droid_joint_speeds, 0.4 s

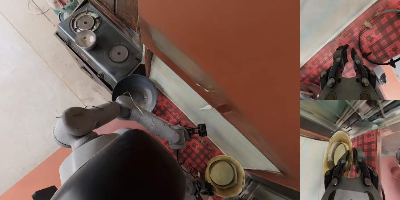R joints -125 -89 89 -134 -6 41 -49, 253 -422 131, 51 -78 -36, -67 -10 -73, 11. L joints 43 -90 -21 -91 66 35 -76, 385 -127 90, 45 -26 -86, -58 -81 -6, 8. Camera 191 33 1000, 16 18 -97, 74 -67 0

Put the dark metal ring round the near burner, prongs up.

[0.00, 0.00, 0.00, 0.00, 0.00, 0.00, 0.00, 1.00, 0.05, 0.25, 0.01, -0.07, -0.45, -1.07, 0.51, 0.89]
